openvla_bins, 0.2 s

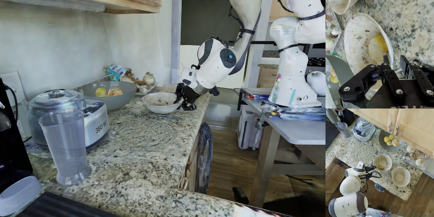R 71 -18 924, -42 43 80, 43 87 -25, 29. Camera 384, 0 -93 -37

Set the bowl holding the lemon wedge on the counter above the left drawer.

126 130 132 128 128 128 85
